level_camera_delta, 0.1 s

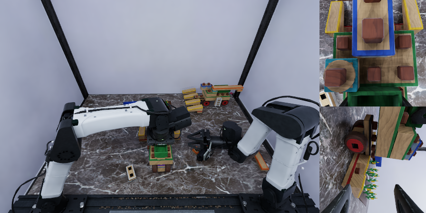R 136 578 425, -97 16 20, -15 -99 8, 51. L -5 518 386, -2 92 39, 100 1 4, 52. Camera 660, -1 65 76, 100 1 0

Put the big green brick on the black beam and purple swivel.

R500500500500500500501 L499504501501499500459
